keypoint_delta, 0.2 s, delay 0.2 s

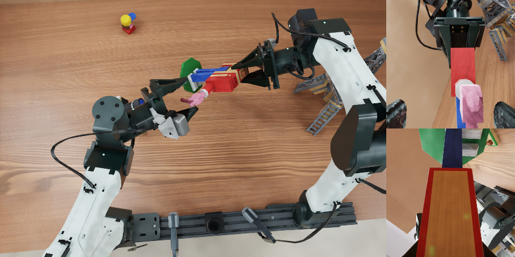R 100 652 349, -95 27 -13, 29 73 -62, 31. L -18 616 274, 86 9 51, 28 75 -60, 63. Camera 883, -1 95 31, 100 1 0

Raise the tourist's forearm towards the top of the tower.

R502487497503504491491482512 L497518502501494498501506498
